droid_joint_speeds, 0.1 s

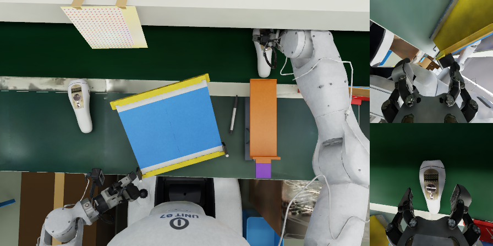R joints -22 -59 26 -47 -16 11 54, 616 -289 65, 39 14 -91, 2 -99 -14, 100. L joints 143 -80 -104 -117 -12 4 -62, 120 161 77, 45 -79 -42, 62 -6 78, 90. Camera 298 -12 962, 3 1 -100, 0 -100 -1

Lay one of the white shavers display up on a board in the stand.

[0.00, -0.40, -0.04, 0.78, -0.05, -0.37, -0.28, 0.17, 0.36, -0.02, -0.12, -0.45, -0.06, 0.06, -0.01, 0.25]
